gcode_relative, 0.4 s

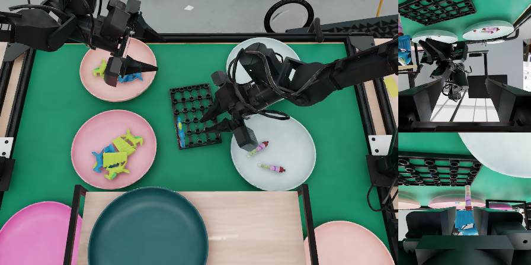R 88 -36 67, -26 82 -51, -96 -29 3, 24. L 217 73 159, -17 -93 -32, 98 -20 7, 67. Camera -220 -14 749, 39 -1 -92, -1 -100 0

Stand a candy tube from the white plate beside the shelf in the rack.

T1 G91 G1 X13.0 Y-12.9 Z1.2 A-8.0 B-1.3 C-1.1 S24.2
T2 G91 G1 X-15.9 Y14.1 Z-9.7 A8.3 B-6.5 C-8.9 S68.3
